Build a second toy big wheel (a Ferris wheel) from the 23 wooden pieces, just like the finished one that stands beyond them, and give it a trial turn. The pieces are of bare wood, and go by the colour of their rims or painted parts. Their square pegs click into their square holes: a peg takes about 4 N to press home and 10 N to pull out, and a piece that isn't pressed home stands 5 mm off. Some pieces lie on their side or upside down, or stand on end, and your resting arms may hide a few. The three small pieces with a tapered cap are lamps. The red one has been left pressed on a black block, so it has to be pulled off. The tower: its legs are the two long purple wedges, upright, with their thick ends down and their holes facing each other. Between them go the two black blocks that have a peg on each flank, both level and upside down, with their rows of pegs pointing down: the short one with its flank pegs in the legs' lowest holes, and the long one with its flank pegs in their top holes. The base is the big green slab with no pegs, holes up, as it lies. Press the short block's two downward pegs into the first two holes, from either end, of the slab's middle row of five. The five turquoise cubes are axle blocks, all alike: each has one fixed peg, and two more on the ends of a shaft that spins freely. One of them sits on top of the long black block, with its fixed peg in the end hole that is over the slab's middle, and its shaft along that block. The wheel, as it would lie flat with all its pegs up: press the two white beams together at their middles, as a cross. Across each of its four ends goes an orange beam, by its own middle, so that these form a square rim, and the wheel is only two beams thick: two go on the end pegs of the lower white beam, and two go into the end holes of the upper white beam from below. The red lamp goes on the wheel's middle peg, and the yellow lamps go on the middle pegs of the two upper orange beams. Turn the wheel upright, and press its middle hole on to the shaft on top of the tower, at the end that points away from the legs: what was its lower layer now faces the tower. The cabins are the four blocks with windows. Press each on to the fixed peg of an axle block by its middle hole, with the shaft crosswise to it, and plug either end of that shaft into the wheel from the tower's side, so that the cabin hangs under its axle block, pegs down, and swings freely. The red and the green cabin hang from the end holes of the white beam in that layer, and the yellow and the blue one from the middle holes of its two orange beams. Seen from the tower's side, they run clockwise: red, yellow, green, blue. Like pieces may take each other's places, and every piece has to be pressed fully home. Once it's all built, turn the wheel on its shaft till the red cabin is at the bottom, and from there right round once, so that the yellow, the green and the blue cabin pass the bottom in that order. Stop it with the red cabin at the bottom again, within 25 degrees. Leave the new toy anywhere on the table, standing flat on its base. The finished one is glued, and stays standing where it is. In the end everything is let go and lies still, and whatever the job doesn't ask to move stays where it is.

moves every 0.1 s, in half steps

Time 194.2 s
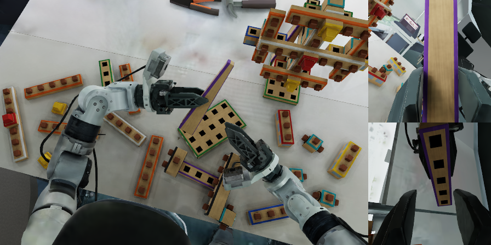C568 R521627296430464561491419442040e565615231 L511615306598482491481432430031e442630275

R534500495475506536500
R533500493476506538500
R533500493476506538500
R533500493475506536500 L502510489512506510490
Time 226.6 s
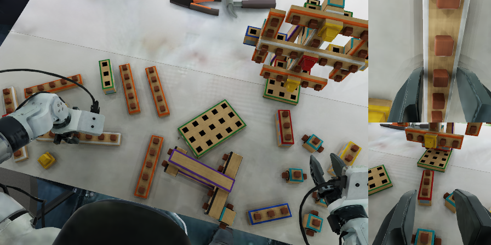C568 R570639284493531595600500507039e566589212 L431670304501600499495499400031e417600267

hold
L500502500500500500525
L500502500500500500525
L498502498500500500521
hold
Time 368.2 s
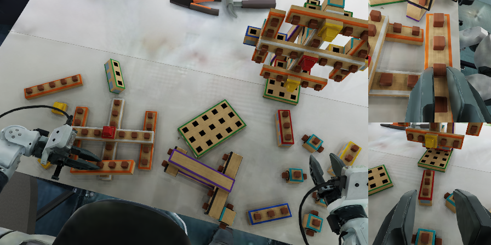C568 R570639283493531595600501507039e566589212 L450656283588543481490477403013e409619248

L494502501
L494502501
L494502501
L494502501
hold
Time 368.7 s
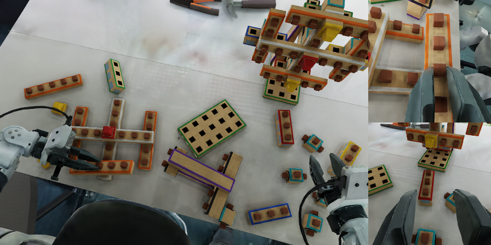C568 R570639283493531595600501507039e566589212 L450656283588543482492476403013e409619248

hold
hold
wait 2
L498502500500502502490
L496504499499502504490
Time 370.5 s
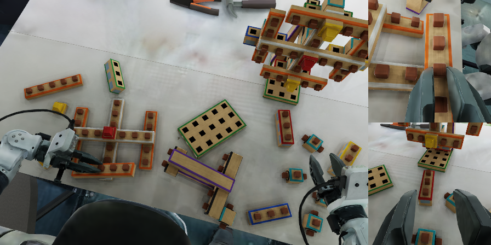C568 R570639283493531595600501507039e566589212 L450659282588544482493475403013e409618248

L503500495
L501502496
L503502495508502508490e495472503
L503504493518502516490e491454498
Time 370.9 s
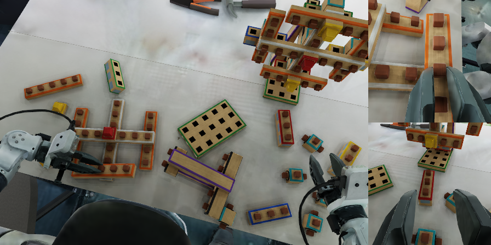C568 R570639283493531595600501507039e566589212 L450659282586547483493478403013e408615248

L506504490523502521490
L510502492525502521490
L508502492528504523490
L508502492528504523490
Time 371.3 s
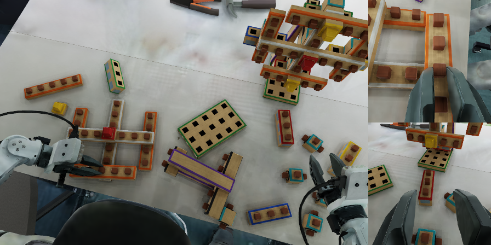C568 R570639283493531595600501507039e566589212 L451660280579561492496492400013e407606247

L505500497520502514490
L502498502509502504490
L501498504
hold
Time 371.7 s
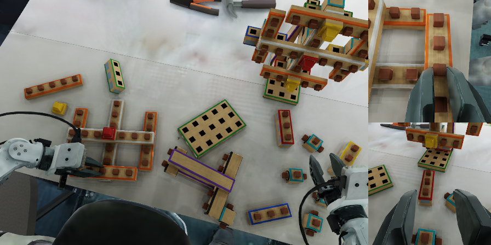C568 R570639283493531595600501507039e566589212 L451660280576564494495497400013e407602247

hold
hold
L498504502
L496508501500500502490
L494514499499500504490
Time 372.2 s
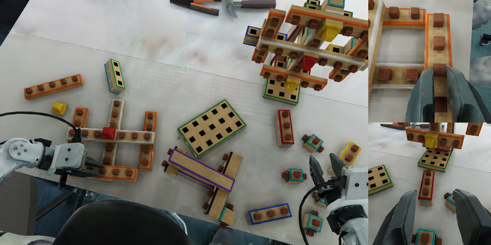C568 R570639283493531595600501507039e566589212 L451660280576564494494498400013e407603247

L493516497497500507490
L490522494493498508490
L488526492494496510490
L486526493494496510490
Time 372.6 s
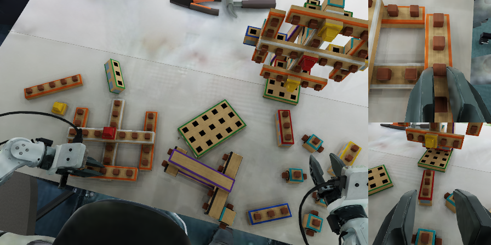C568 R570639283493531595600501507039e566589212 L451661280576565493494498400013e407604247

L488522492493496508490
L488516492493498508490
L495508495497498503490
L502498500502498498490
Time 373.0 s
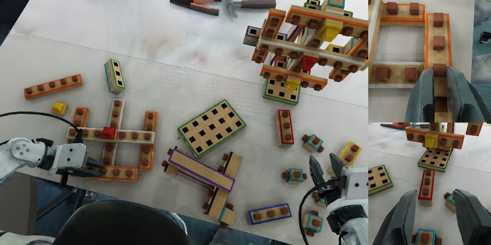C568 R570639283493531595600501507039e566589212 L451661280575565493493498400013e407604247

hold
hold
hold
hold
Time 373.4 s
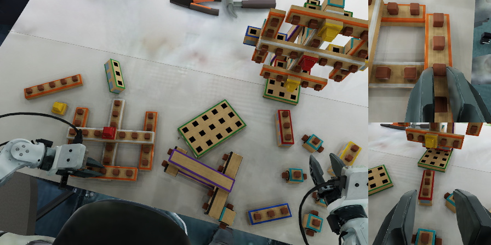C568 R570639283493531595600501507039e566589212 L451661280576565494494498400013e407604247

hold
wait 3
L498502500500500500525
L500502500500500500525
L494494499500502500518
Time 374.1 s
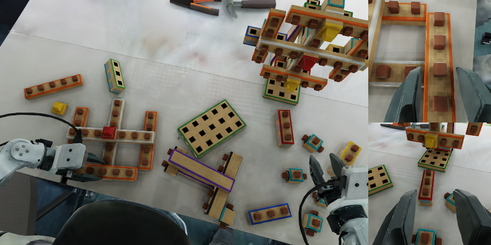C568 R570639283493531595600501507039e566589212 L451662280576565495495498400035e407603247

L487486499
L465466510502496498500
L447450520503490497500
L453454545511476493491
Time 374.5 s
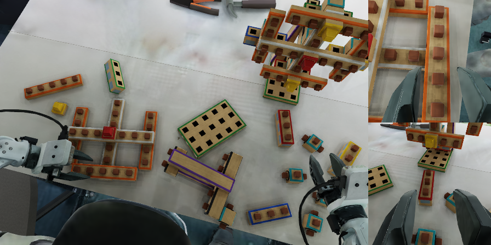C568 R570639283493531595600501507039e566589212 L444657282575566498500497400035e408598248

L469466562514466491491
L474476569516458490495
L472480570515456493500
L470482568515456493500
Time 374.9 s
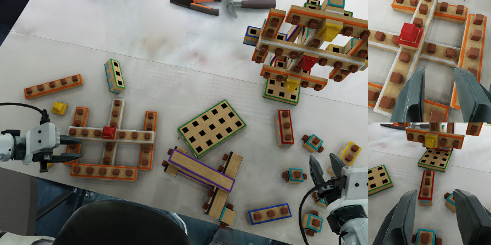C568 R570639283493531595600501507039e566589212 L439653293576561522524505403028e408596248

L468482569513456493500
L466484567513456495500
L466484567513456495500
L468484567513456493500
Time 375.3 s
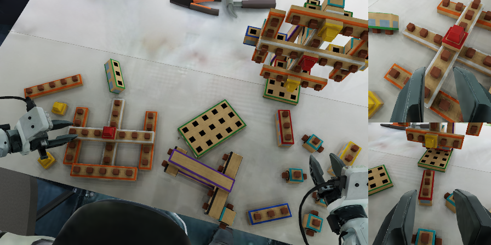C568 R570639283493531595600501507039e566589212 L434650303570557543545510411028e408596248

L468482569513454493500
L468480569513454493500
L470480568513456493500
L470480568515456493500
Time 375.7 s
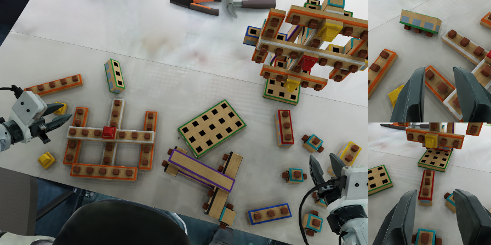C568 R570639283493531595600501507039e566589212 L428647316555550567571515431028e408598248

L470484566513456493500
L470486560511456493500
L469488556507456494500
L470494548503456493500
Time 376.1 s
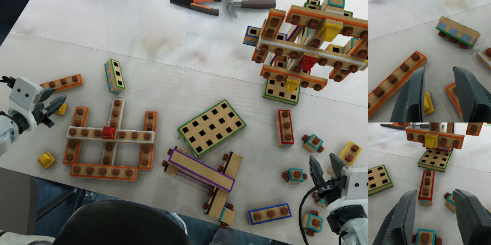C568 R570639283493531595600501507039e566589212 L423646326536545582587515454028e407602248

L470498541500456492500
L472506531496456493500
L473510524494456491500
L475514516490458492500
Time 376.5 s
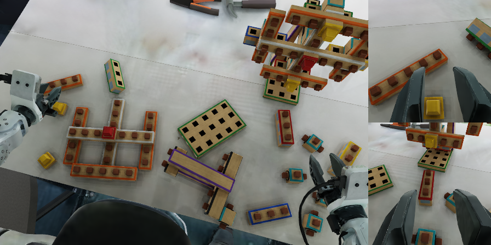C568 R570639283493531595600501507039e566589212 L417648332514547587597510479028e408606250

L476516511488460490500
L477518507486460491500
L479520505485460489500
L479518505486462491500
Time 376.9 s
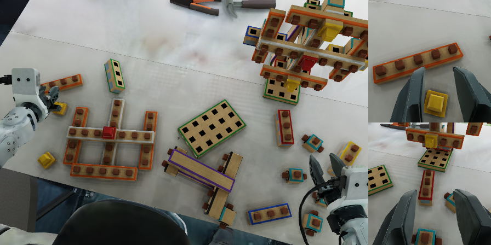C568 R570639283493531595600501507039e566589212 L413652333496555584600503503028e408609252

L480516504488468492500
L482514504490474494500
L488506503493484497500
L491504504495484497500
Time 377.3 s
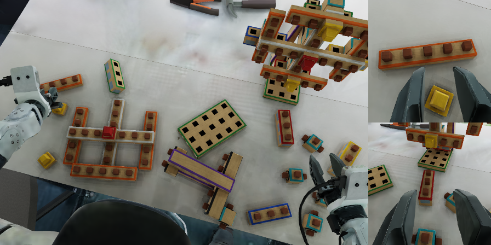C568 R570639283493531595600501507039e566589212 L410655333485561578598501518028e410612254

L491504504495484495500e508528507
L489506507495480495500e510532510
L484498510497480497500
L486490511500486500500
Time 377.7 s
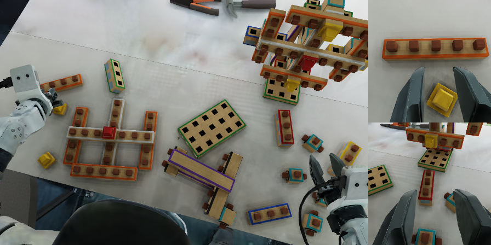C568 R570639283493531595600501507039e566589212 L408658332478565573596500529028e411615255

L495492507502494500500
L501490506
L504490507
L504488509
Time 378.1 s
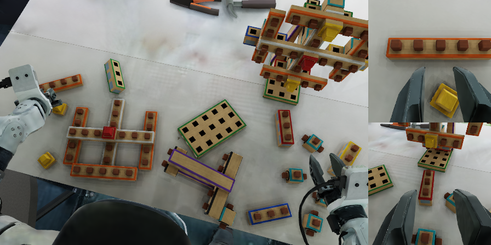C568 R570639283493531595600501507039e566589212 L407658332476566571595500531028e411616256

L504488509
L504490507
L503494505
L503496503
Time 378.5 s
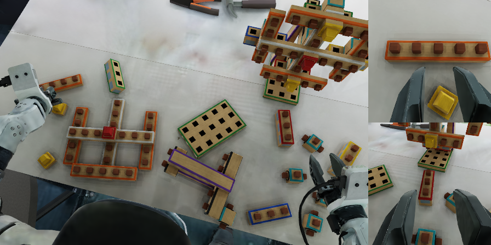C568 R570639283493531595600501507039e566589212 L408657333477565572595499531028e411616256

L500496502
hold
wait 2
L496514517
L492524530
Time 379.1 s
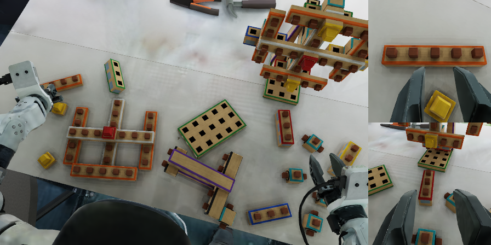C568 R570639283493531595600501507039e566589212 L408656336478563574595498530028e412617257

L489528523
L485532514495498503500
L489528515
L491526516
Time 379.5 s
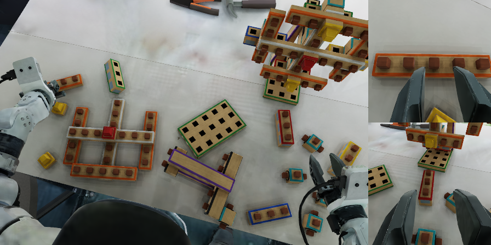C568 R570639283493531595600501507039e566589212 L407660340477564574595498531028e416619262

L490522508
L493520506
L495518507
L496516509
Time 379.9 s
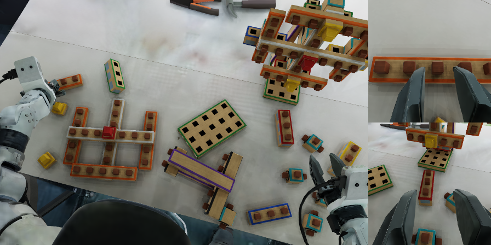C568 R570639283493531595600501507039e566589212 L406662342477564573595498532028e418620264

L496516509
L496516509
L497512507
L498508500
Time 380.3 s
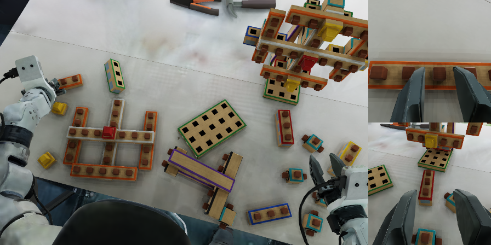C568 R570639283493531595600501507039e566589212 L405664344476564573595498532028e420621266

L502506500498502502472
L504506499498502500472
L504506499498502500487
L504506499498502500488
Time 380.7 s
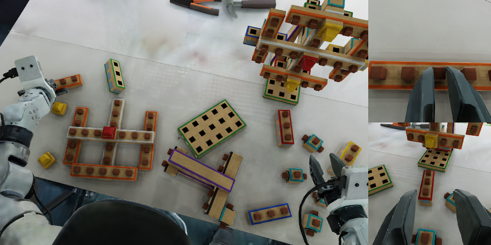C568 R570639283493531595600501507039e566589212 L405664344476564573595499532013e420620267

L504506499498500500488
L504506499498500500488
L503504497
L503504497
